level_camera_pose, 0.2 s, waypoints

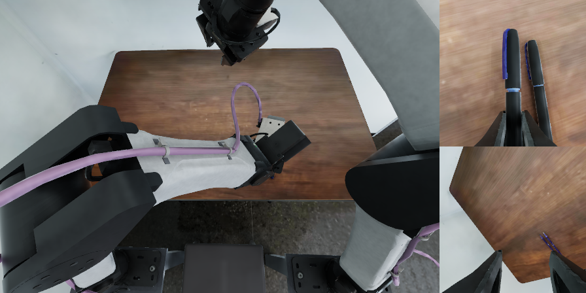R -9 262 335, -32 88 36, 62 48 -63, 39. L 114 510 239, 25 80 54, 94 -8 -32, 12. Camera 555, -2 90 44, 100 3 0
R498566334468588536562548437039 L529627310525580554594492468012

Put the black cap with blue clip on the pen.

R498566334468588536562548437040 L528631312514577562597501478000
